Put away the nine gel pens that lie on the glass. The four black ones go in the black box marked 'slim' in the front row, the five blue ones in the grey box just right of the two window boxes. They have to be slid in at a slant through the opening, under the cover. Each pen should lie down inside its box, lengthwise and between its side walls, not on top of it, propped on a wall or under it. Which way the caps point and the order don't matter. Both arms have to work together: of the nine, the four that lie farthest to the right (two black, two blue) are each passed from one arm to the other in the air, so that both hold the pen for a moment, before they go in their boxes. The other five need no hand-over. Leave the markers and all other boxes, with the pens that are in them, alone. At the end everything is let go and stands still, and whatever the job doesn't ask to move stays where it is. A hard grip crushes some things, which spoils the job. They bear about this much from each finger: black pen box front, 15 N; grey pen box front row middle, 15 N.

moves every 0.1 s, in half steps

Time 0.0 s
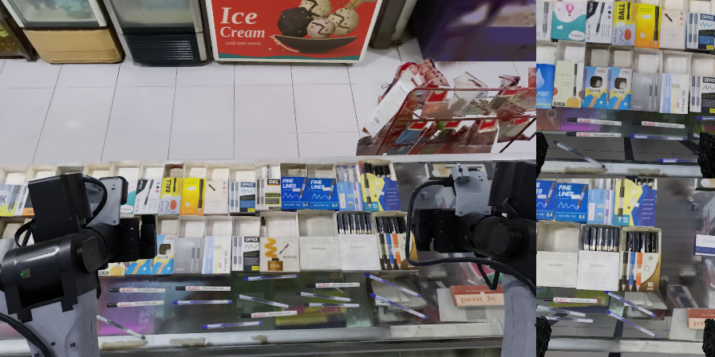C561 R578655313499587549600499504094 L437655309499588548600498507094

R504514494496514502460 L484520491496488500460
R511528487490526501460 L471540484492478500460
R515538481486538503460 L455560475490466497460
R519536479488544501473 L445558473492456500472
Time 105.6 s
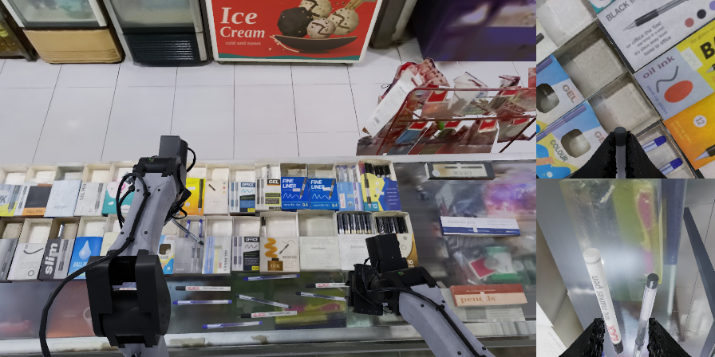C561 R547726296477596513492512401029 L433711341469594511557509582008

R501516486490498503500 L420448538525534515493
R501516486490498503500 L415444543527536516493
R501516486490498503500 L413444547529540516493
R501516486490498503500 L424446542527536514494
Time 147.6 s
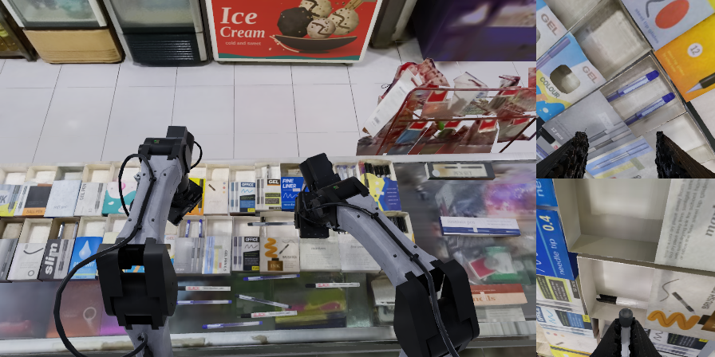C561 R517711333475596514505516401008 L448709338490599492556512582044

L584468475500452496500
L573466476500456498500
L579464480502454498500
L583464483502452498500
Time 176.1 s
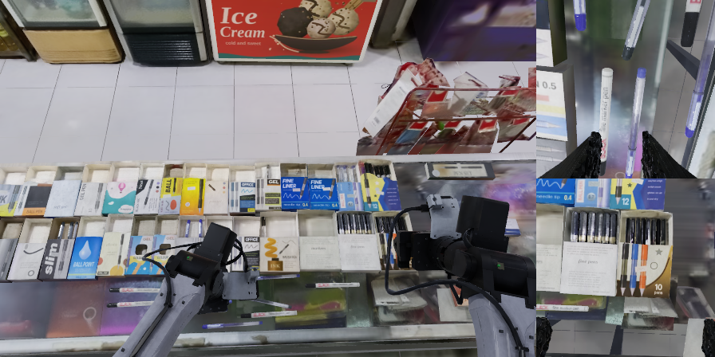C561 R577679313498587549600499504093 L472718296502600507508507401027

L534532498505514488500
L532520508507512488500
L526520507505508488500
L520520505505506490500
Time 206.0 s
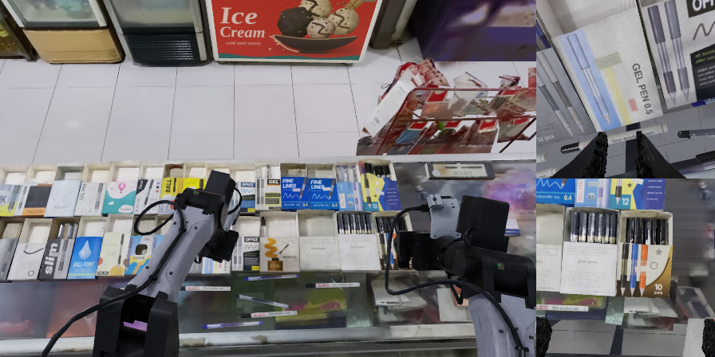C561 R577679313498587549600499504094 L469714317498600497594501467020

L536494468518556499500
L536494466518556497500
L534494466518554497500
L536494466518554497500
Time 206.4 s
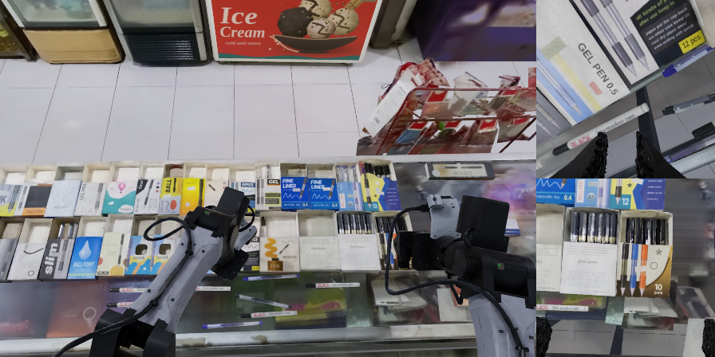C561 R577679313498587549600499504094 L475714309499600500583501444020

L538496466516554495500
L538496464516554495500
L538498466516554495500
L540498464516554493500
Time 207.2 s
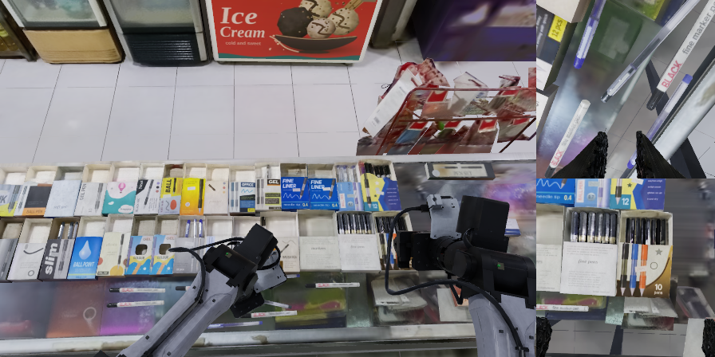C561 R577679313498587549600499504094 L487713294502600504545502411020

L544500460513554489500
L542508458511552489500
L544512458511552489500
L536530468511542489500
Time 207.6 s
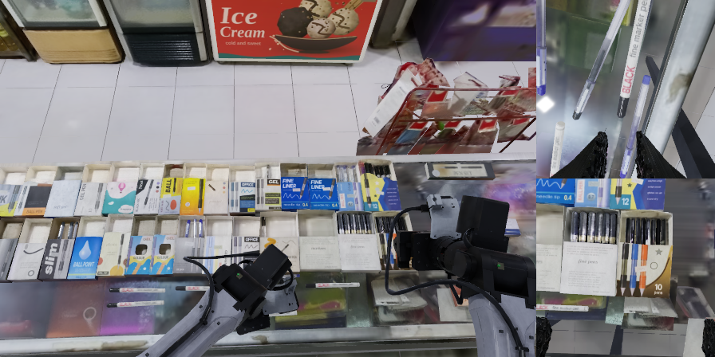C561 R577679313498587549600499504094 L492715286505600503521502402020

L529540482511532489500
L522544495511522489500
L524536501511518487500
L524524505511514489500
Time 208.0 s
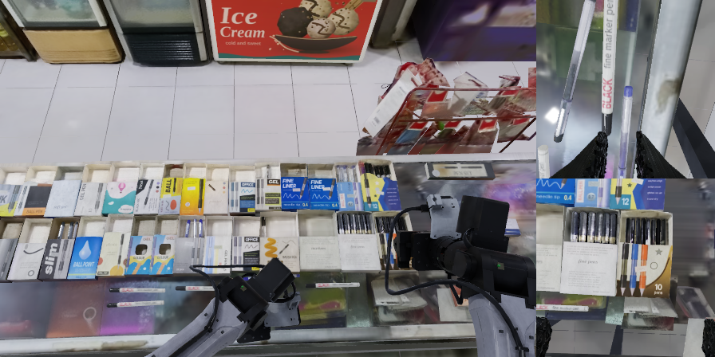C561 R577679313498587549600499504094 L494720283506600504512503401020

L520524505509510488500
L516526507507508490500
L512530503506506492500
L510530505506506494500
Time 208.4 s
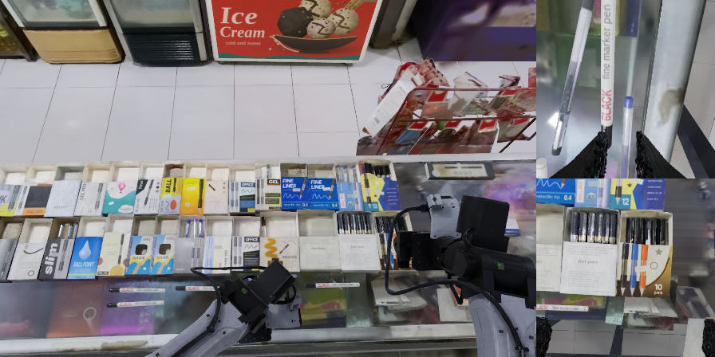C561 R577679313498587549600499504094 L495723283508600505510504401020

L510528505506506494500
L510528505506506494500
L510524505506506494500
L508518502506506494500
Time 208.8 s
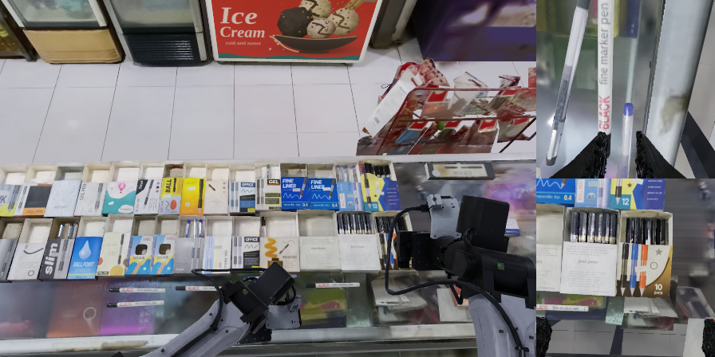C561 R577679313498587549600499504094 L495725284508600505510504401020

L508514504506506494500
L508512502504506494500
L506512502504506494500
L506512500504506494500
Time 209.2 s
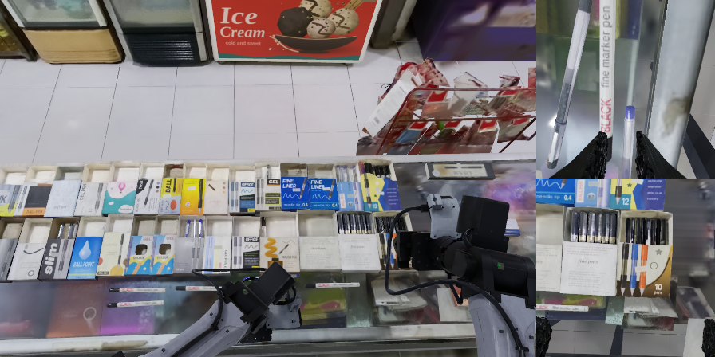C561 R577679313498587549600499504094 L495725284509599505510504401020

L506510500504504494500
L506510500504504496500
L506510500504504496500
L506510500504504496500
L506510500504504496500
L506510500504504496500
L504510500504504496500
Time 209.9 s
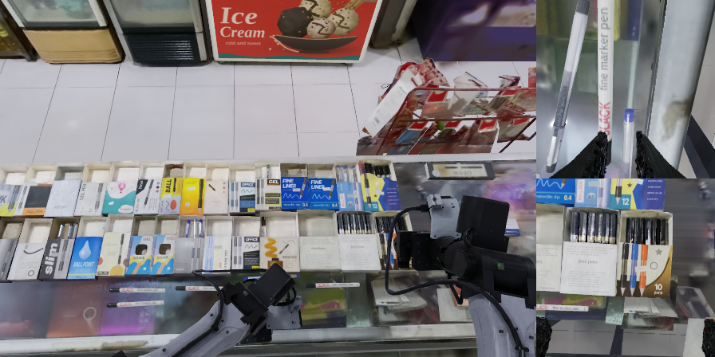C561 R577679313498587549600499504094 L495726284509599506509505401020

L504506502
L504500502
L504498504
hold
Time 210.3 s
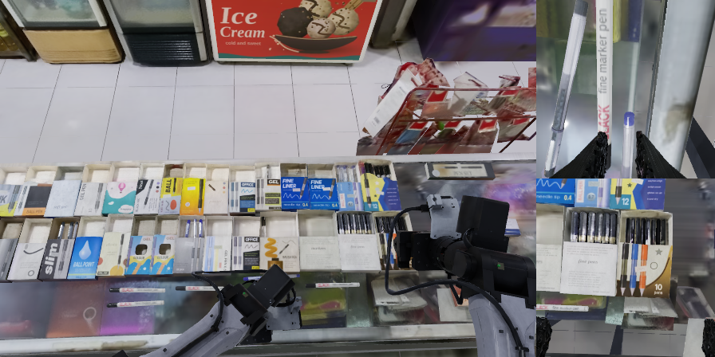C561 R577679313498587549600499504094 L496727284510599506509506401020

hold
L500508494498504502500
L497518488494508506500
L495524486492506508500
L493524488492504508500
L493520490492502506500
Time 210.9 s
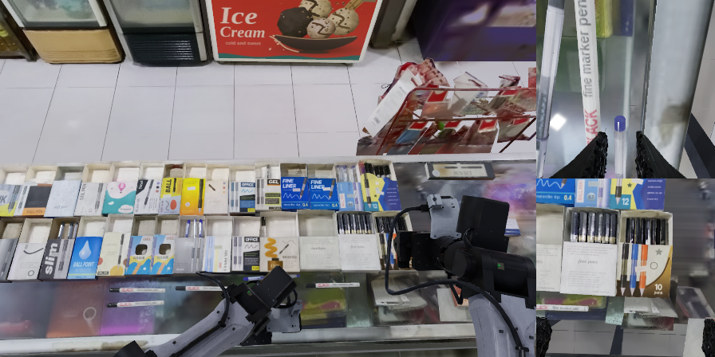C561 R577679313498587549600499504094 L495730282506600503507502400020

L493520490494502506500
L493520490492502506500
L491520487492502508500
L494514492494502506500
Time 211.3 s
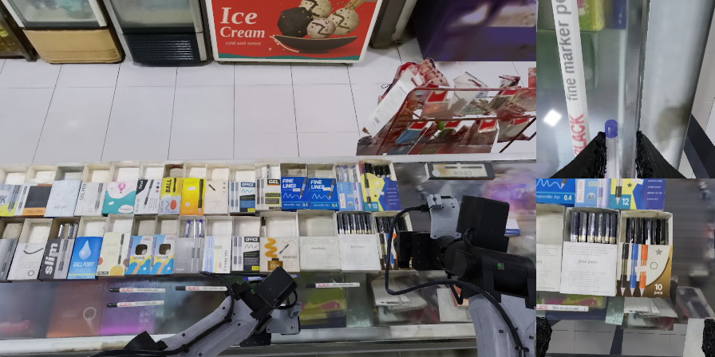C561 R577679313498587549600499504094 L494733281503600499506499400020

L496508494
L498504496498500502480
L498504496498500502480
L498504498498500502493
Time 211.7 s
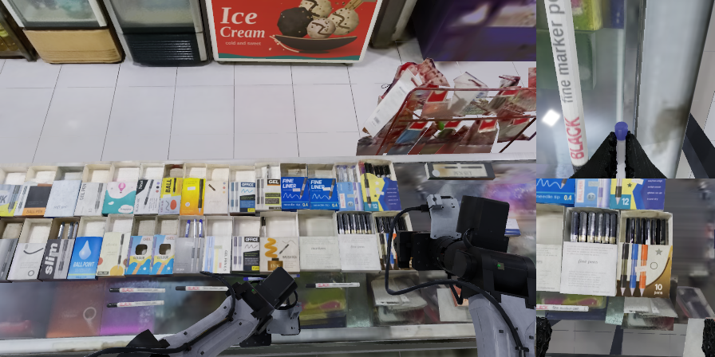C561 R577679313498587549600499504094 L494733281503600498506498400007

L498502498498500500494
L508478508508500492494
L517454517517500483494
L513416519517498483494
L509386519513498487494
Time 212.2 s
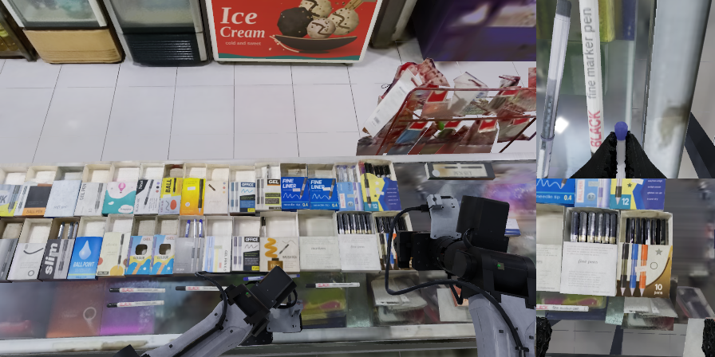C561 R577679313498587549600499504094 L496727283510599506506505400007

L488386533505484488494
L467394546499472488494
L447426553495462486494
L443448555495460486494
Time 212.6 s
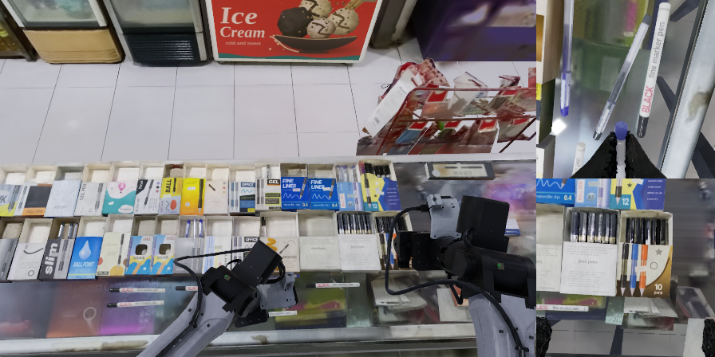C561 R577679313498587549600499504094 L492714293516598511522507403007

L451462555497462482494
L458462564501462478494
L462460570505460476494
L466460578507460476494
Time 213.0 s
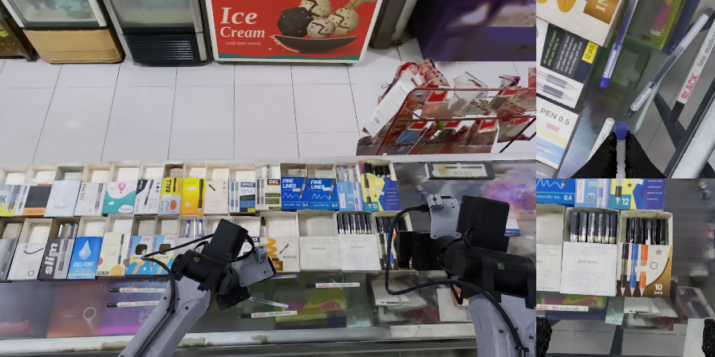C561 R577679313498587549600499504094 L483711301521597514543504410007

L467462584511458477494
L469464592513454475494
L469462596517452475494
L468458602519452475494
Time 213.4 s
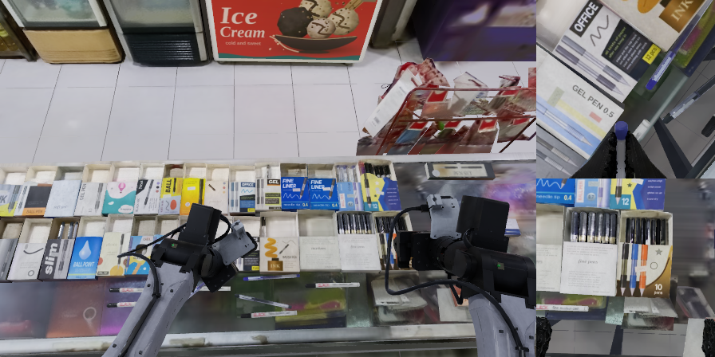C561 R577679313498587549600499504094 L476709312525594521562502421007

L466456604523452475494
L464454608525450475494
L462454608525450477494
L462450612527450479494
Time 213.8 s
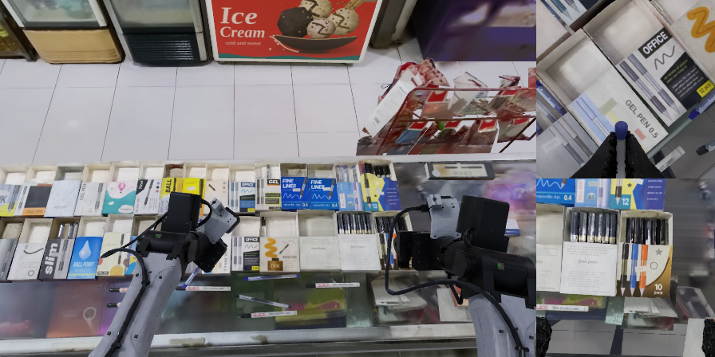C561 R577679313498587549600499504094 L469707323526590534578501438007

L460450614529450480494
L456448614531448482494
L451448615533446484494
L445446617535446486494
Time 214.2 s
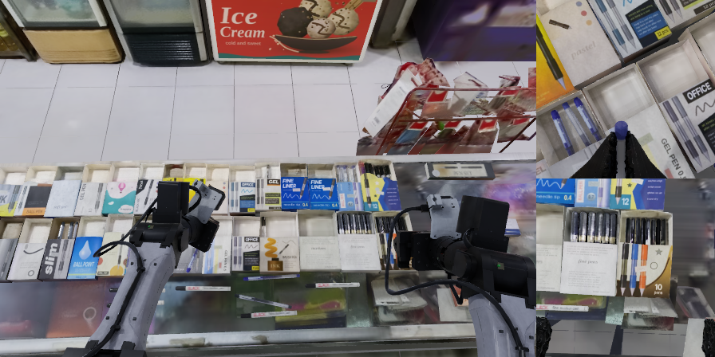C561 R577679313498587549600499504094 L464705335524585546590499456007

L439444619537444490494
L433442620537442492494
L431438622538442494494
L427436622538440496494
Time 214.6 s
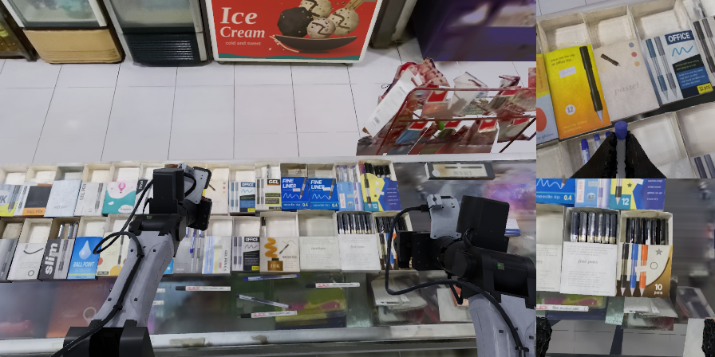C561 R577679313498587549600499504094 L458703348516580558597498477007

L431444624536446498494
L435452627534452500494
L444458609530460500494
L451480579518470501494
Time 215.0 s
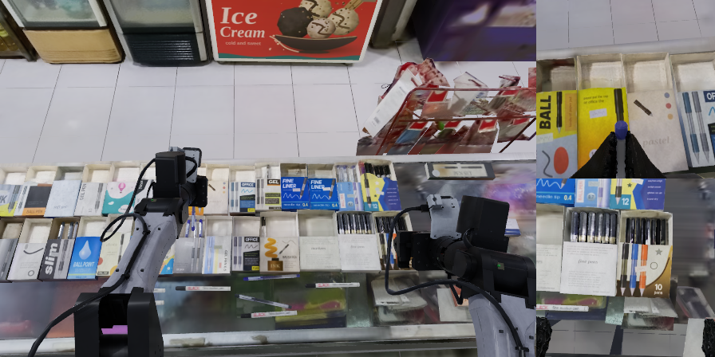C561 R577679313498587549600499504094 L454704361506575565600499493007

L459496556508478500494
L463492544508482502494
L466498530504484502494
L469498522500486502494
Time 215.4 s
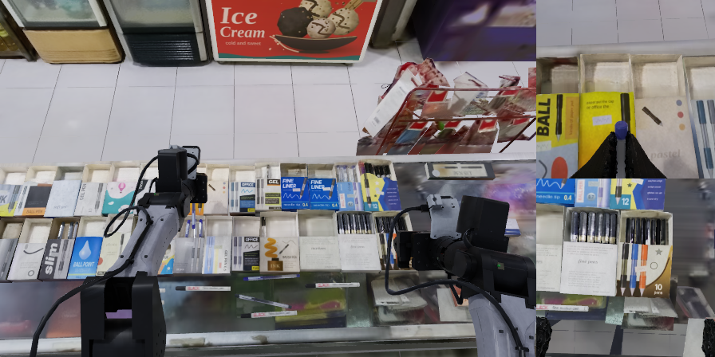C561 R577679313498587549600499504094 L452708363504577563600498496007

L471500520500486502494
L469500516498486502494
L469502510496488502494
L469502510496488502494
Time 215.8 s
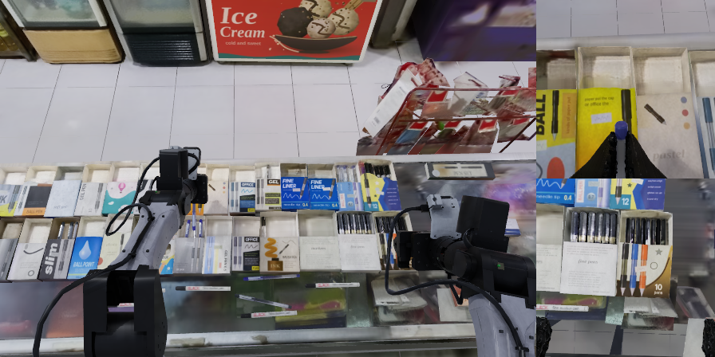C561 R577679313498587549600499504094 L452711363504579561600498497007

L471500512498488502494
L473502511498488504494
L473502511496488504494
L473500513498488504494
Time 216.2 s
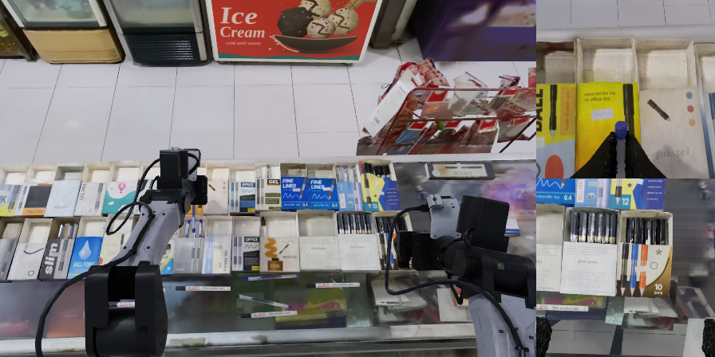C561 R577679313498587549600499504094 L452713363504581558600498497007

L473498511498488502494
L473496511500488502494
L473496511500488502494
L473496511500488502494
L473496511500488502494
L473496511500488502494
L473496511500488502494
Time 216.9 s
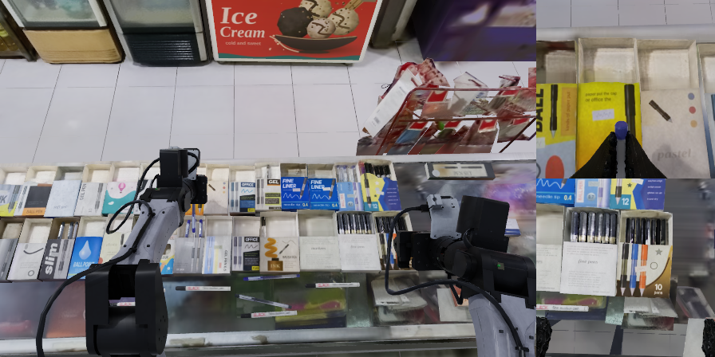C561 R577679313498587549600499504094 L451713364503582558600498498007

L477494509500490504494
L484494505502494504494
L492494504
L496492504
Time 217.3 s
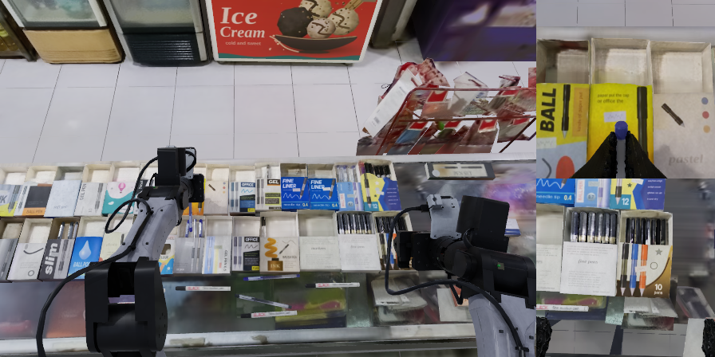C561 R577679313498587549600499504094 L449714364500582557600499501007

L496492504
L498492504
L498492504
L498492504
L498492504
L498492504
L498492504
L500492504
L500492504
L500492504
L502492504
L500492504
L500492504
L502492504
L498504494496500502494
L497518486490500503494
L498534462476500503494
L499552438464500502494
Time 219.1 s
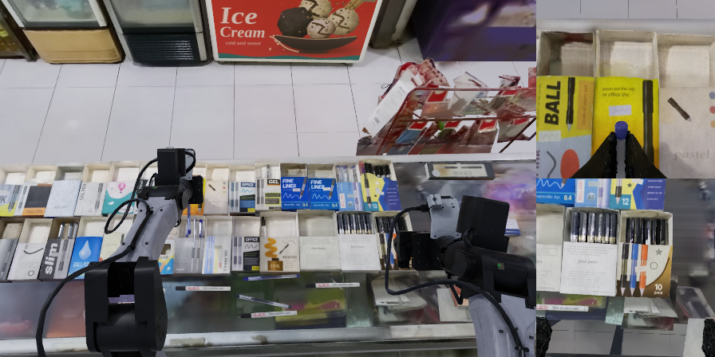C561 R577679313498587549600499504094 L448715362499584554600500502007

L501548444468500500494
L503548442468502500494
L503546440466502500494
L503542444468502500494
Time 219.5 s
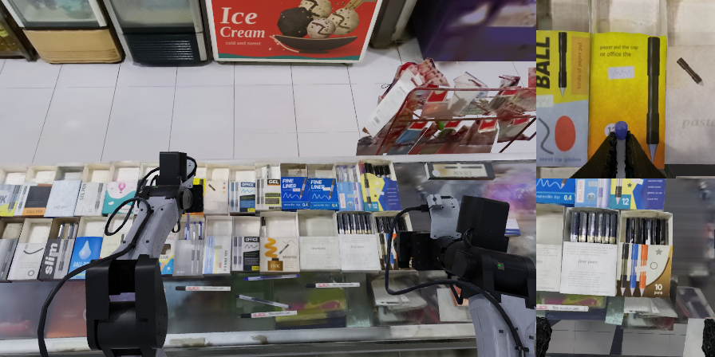C561 R577679313498587549600499504094 L448720355498590543600501502007

L503534448472502500494
L502524460480502499520
L502520468484502499520
L502498494494502500515
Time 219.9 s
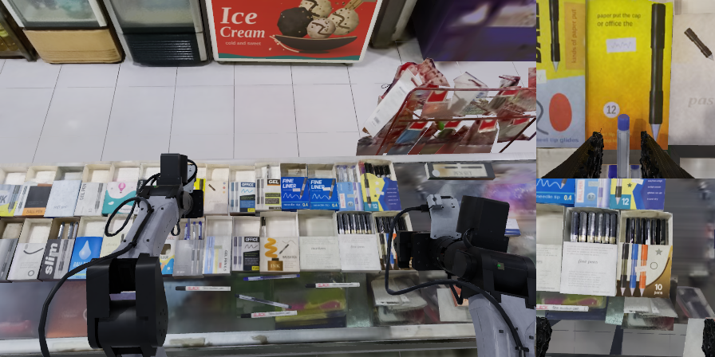C561 R577679313498587549600499504094 L448722352499593537600501502026

L501478516502502500500
L502476530500502500500
L502484532494502498500
L503504518486502497500
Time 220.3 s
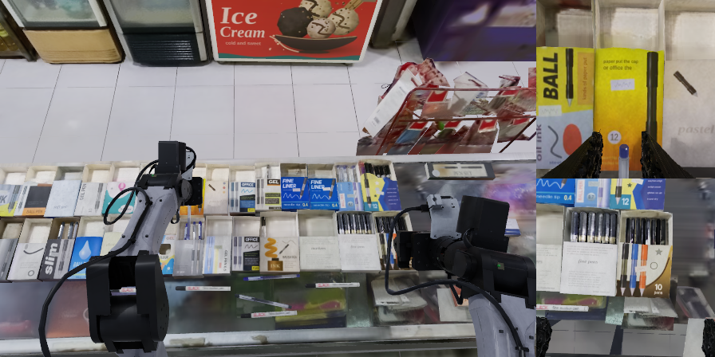C561 R577679313498587549600499504094 L447716360498591542600501503026

L504522502480502497500
L504528492478502497500
L504528492480502495500
L504526492480502495500
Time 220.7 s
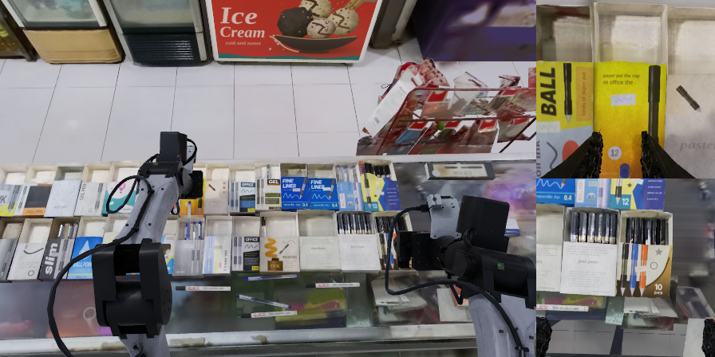C561 R577679313498587549600499504094 L447717363498593537600501503026

L505528486482502495500
L507530482484504497500
L509528476484504497500
L507526478486504497500
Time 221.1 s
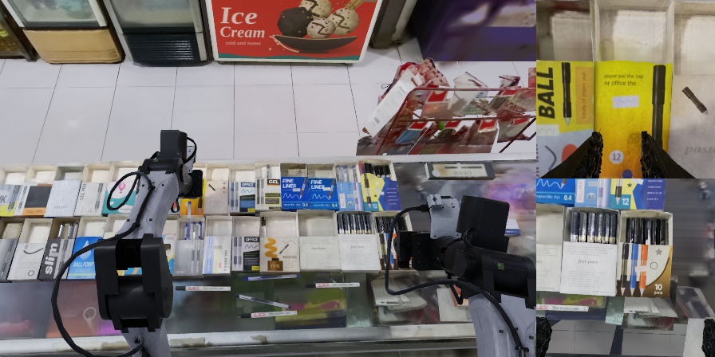C561 R577679313498587549600499504094 L447719363498594534600501503026

L509522480488504495500
L509518482490504495500
L509518484490504495500
L509516484490504495500
L509516484490504495500
L509516484490504495500
L509516484490504497500
L509516484490504497500
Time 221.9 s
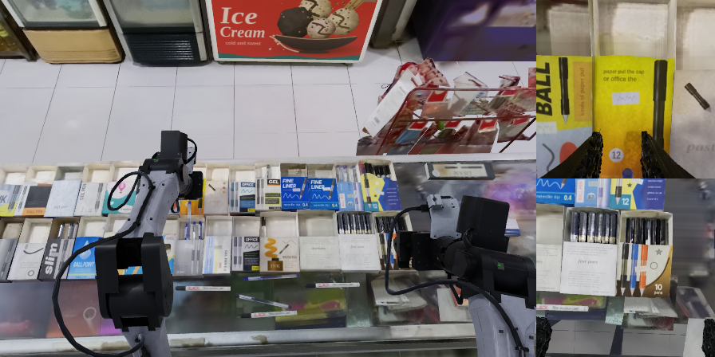C561 R577679313498587549600499504094 L447720362498595532600501503026

L509514486492502496500
L507510488494502496500
L509510490494504496500
L509510490494504496500
L509510490494504496500
L509510490494502496500
L509510490494502496500
L509508490496502496500
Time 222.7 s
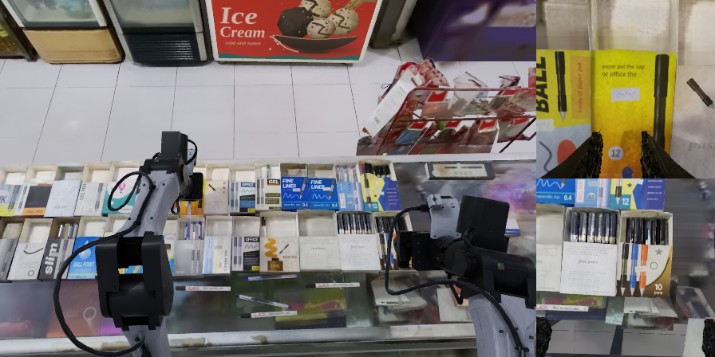C561 R577679313498587549600499504094 L447721361498595530600501503026

L506506492
L506506492
L506506492
L506506492
L508506492
L508506492
L506506492
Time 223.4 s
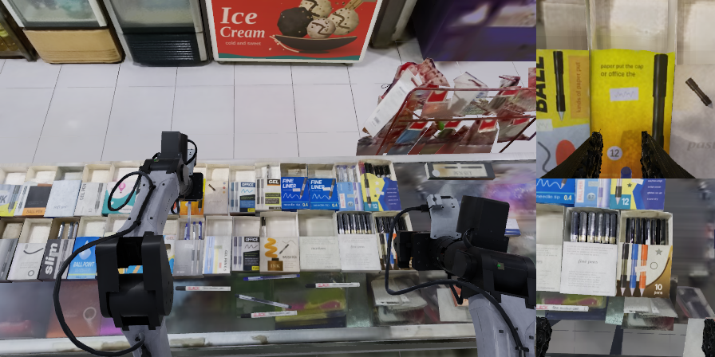C561 R577679313498587549600499504094 L447721361499595530600500503026

L506506492
L504506492
L504506492
L502506494
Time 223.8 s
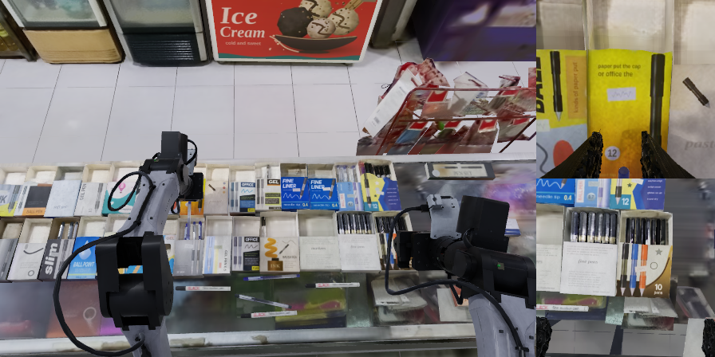C561 R577679313498587549600499504094 L447721361500595530600499502026

L502506494
L502504494
L502504492
L502506492
L502506492
L502506492
L502506492
L502506492
L502506494
L500506494
L500506494
L500506494
L500506494496502502480
L500506494496502502480
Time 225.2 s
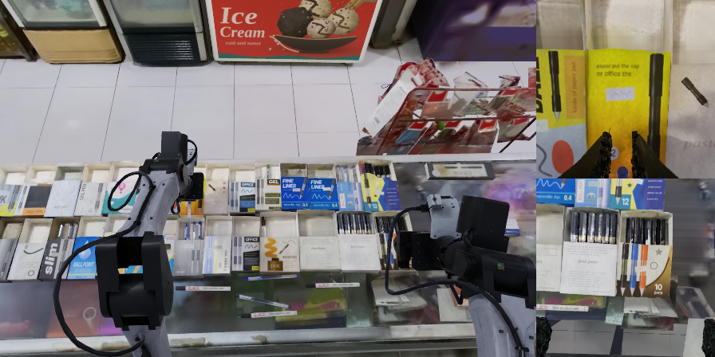C561 R577679313498587549600499504094 L447721361500595530600499502009

L500504494498500502492
L500504496
L500504496
L500504496
L503506486494502500500
L503508476488502499500
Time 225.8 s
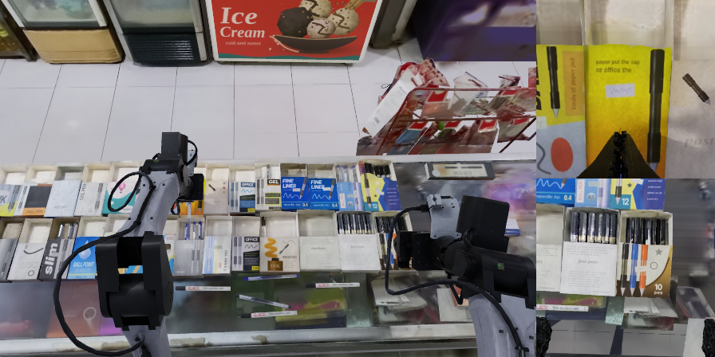C561 R577679313498587549600499504094 L448722361500596529600499502003

L504512462482502499500
L505514452478502499500
L503512446476502499500
L503512442474502501500
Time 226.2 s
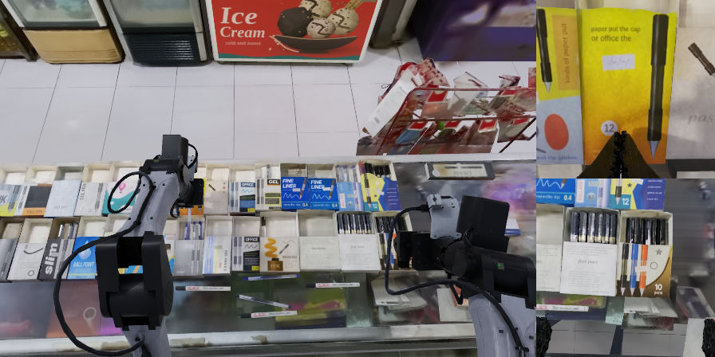C561 R577679313498587549600499504094 L448723355501598521600498502003

L503512440472502500500
L502510436470502500500
L501508438472502500500
L501506444474502501500
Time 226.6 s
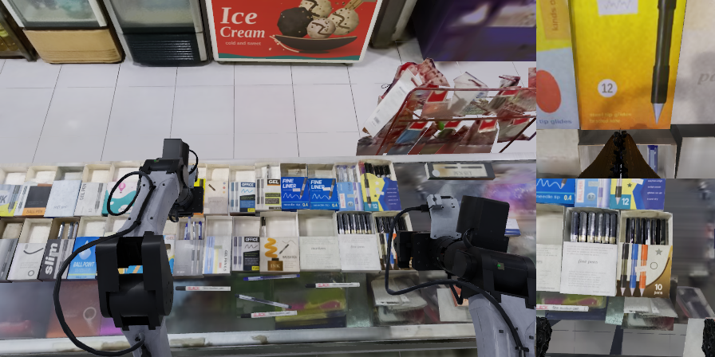C561 R577679313498587549600499504094 L448724348501600509600498502003

L501504452478502501500
L502498458480502501500
L502492464482502501500
L500482472484502501500
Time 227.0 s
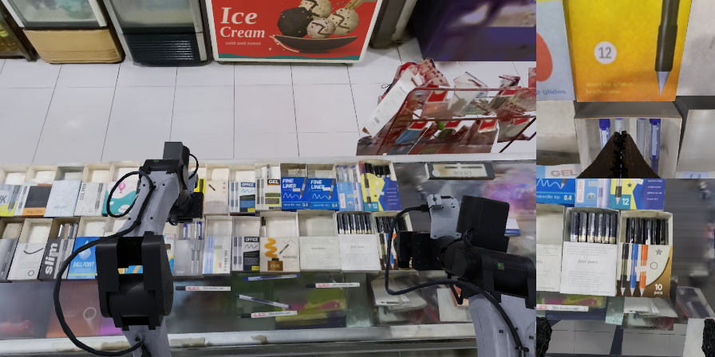C561 R577679313498587549600499504094 L448725343502600501600498503003

L499472480488502501500
L501472490492502502500
L500480494
L500488494
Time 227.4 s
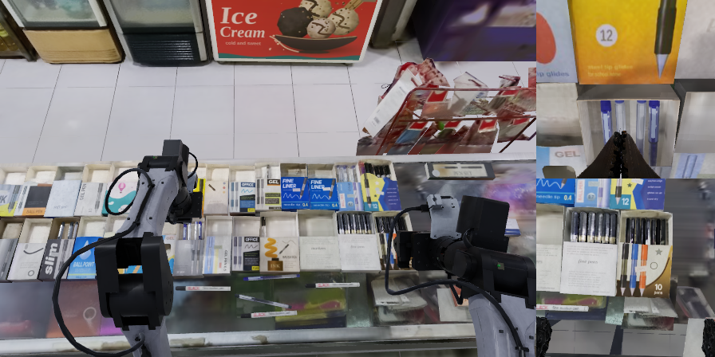C561 R577679313498587549600499504094 L448722341502600498600498503003

L500490496
L500490498
L500490500
L500490500
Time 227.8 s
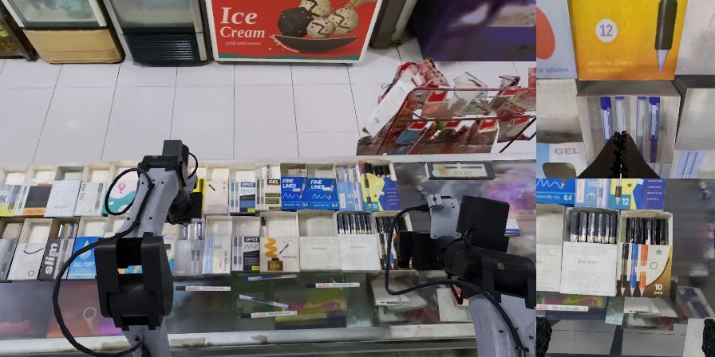C561 R577679313498587549600499504094 L448722341502600497600498503003

L500490500
L500492500
L500492500
L500492500
L500492500
L500492500
L500492500
L500496500
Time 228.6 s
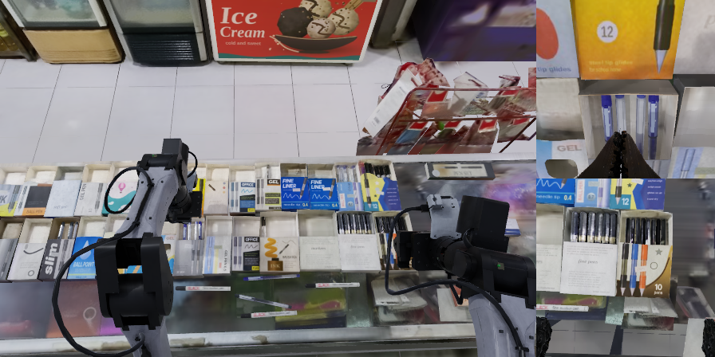C561 R577679313498587549600499504094 L448721341502600497600498502003

hold
hold
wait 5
L515486483
L530472464
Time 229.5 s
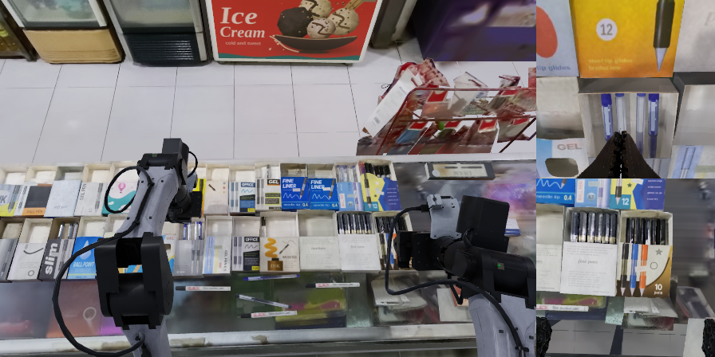C561 R577679313498587549600499504094 L449721341502600496600498502003

L545462442500486500525
L558452427502474498525
L548448439506470498513
L541456446508460498500
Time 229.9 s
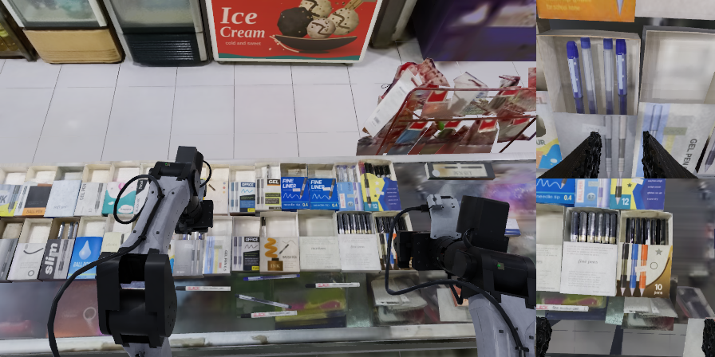C561 R577679313498587549600499504094 L456717332501600496600499508028

L539472448506452498500
L539484448504446496500
L541484456506442496500
L538484464510440495500
